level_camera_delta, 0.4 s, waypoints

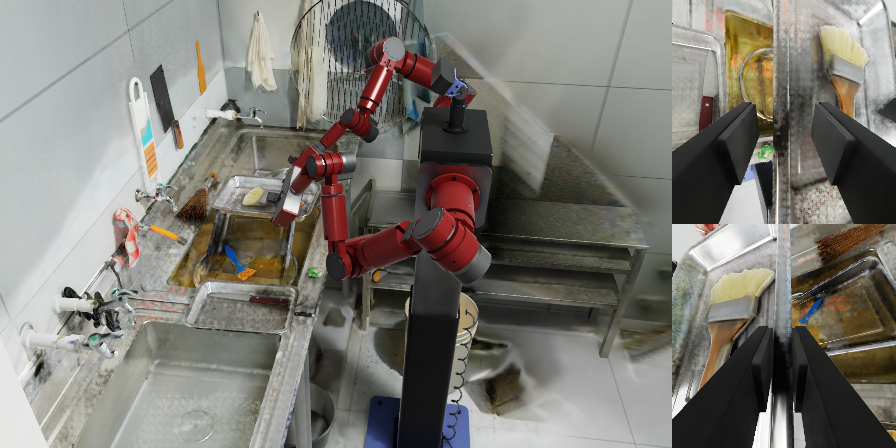R -147 952 1630, -68 72 -14, 19 36 91, 12. L -166 944 1439, -41 79 45, 19 -41 89, 40. Camera 1364, 0 56 83, 100 0 0

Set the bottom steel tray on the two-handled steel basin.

R500500500500500500488 L501454469500500500499
